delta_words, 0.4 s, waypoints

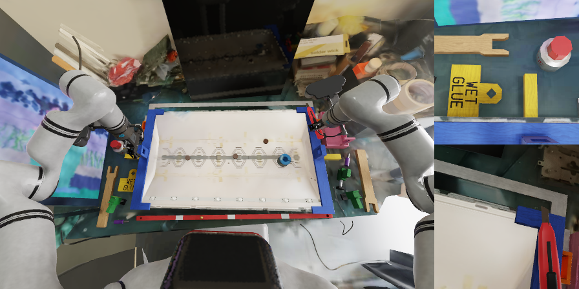R 336 630 291, 16 96 24, 96 -21 19, 19. L -321 592 217, -15 99 0, 2 0 100, 55. Camera 750, -6 94 35, 100 6 0

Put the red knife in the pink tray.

R right 108 down 7 away 8 tipnear 2 ccw 4 tipright 9 close 19 L right 0 open 1
